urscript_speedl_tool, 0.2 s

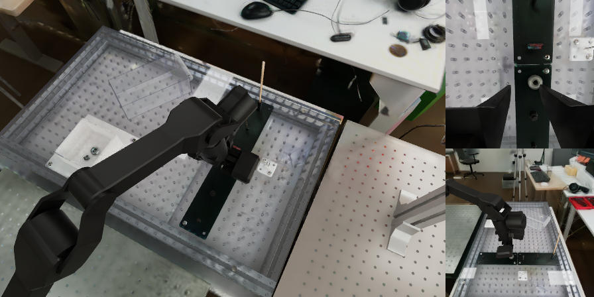R -14 635 288, 9 98 19, 89 1 -46, 39. Camera 685, 0 89 45, 100 0 0

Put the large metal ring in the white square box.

speedl(in_tool([-0.009, 0.061, 0.010, -0.03, 0.00, -0.06]), a=5)
rq_move(138)
